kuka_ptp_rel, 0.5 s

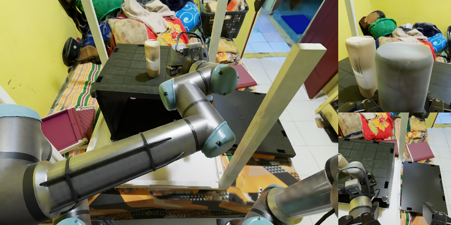R joints -48 -89 -25 -136 72 -142, 389 -240 751, 45 -1 -89, 2 -100 2, 73. L joints 24 -83 85 -96 -29 -263, 557 -54 463, 82 31 -48, 34 -94 -3, 67. Camera -27 -7 907, 62 -1 -79, -1 -100 1

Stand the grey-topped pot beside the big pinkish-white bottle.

L: PTP_REL {A1 -0.52, A2 -0.08, A3 -3.51, A4 4.59, A5 0.02, A6 -1.07}
L: GRIP(27.1)
